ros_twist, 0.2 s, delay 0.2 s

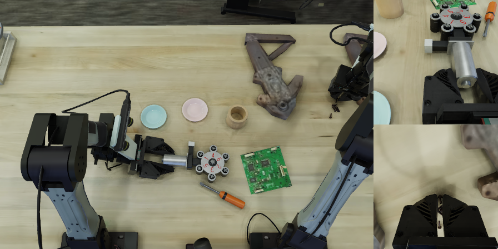R 434 -450 14, 11 -6 -99, -42 -91 0, 6. L 229 65 14, -8 -95 -30, -100 8 0, 29. Camera -14 7 893, 38 1 -93, 1 -100 -1

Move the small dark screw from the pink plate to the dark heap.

right_twist: {linear: {x: 0.000, y: 0.002, z: -0.007}, angular: {x: 0.01, y: 0.02, z: 0.00}}
right_gripper: {position: 0.006}
left_twist: {linear: {x: 0.000, y: 0.000, z: 0.000}, angular: {x: 0.00, y: 0.00, z: 0.00}}
left_gripper: {position: 0.000}
